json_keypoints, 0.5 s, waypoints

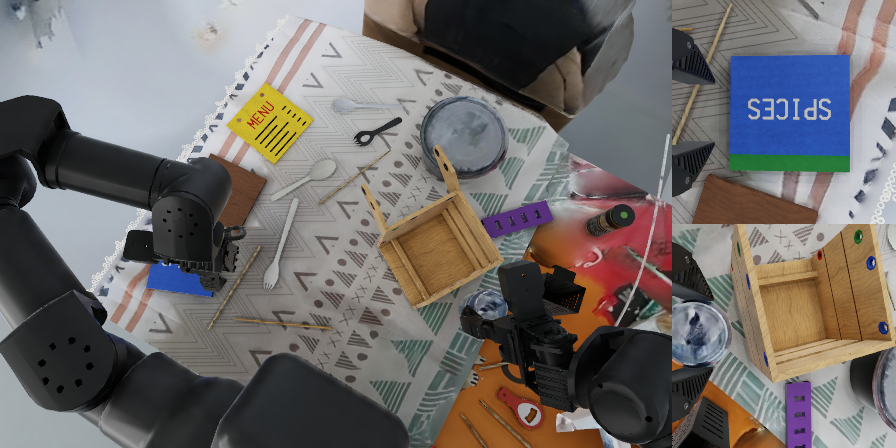R 337 -186 133, 24 23 -94, 70 -71 0, 64. L 178 276 52, -1 0 -100, 93 36 -1, 55. Camera 164 18 1035, 19 11 -98, 49 -87 0
{"right": {"points": [308.0, -214.2, 246.0, 307.2, -156.2, 132.9, 366.1, -216.0, 132.9]}, "left": {"points": [178.8, 276.1, 172.1, 212.8, 289.7, 51.9, 143.3, 262.9, 52.4]}}

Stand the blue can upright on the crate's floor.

{"right": {"points": [322.4, -214.4, 365.6, 322.4, -178.2, 249.2, 355.0, -206.5, 248.4]}, "left": {"points": [178.5, 275.9, 172.2, 213.3, 289.8, 52.0, 142.4, 262.5, 52.4]}}
